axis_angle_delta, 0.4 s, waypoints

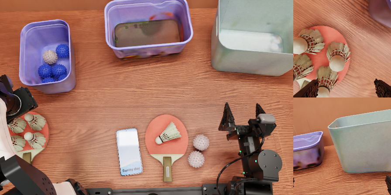R 242 -258 183, 100 0 -3, -1 -99 -16, 93. L 271 408 146, 18 10 -98, 53 -85 1, 57. Camera 20 34 893, 35 -1 -94, -3 -100 0

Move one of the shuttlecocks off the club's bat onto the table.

right position: 0.0 0.0 0.0; rotation: -0.43 -0.89 0.17 0.1
left position: -1.8 0.2 -0.3; rotation: 0.44 0.29 0.85 1.2; gripper: 5.6
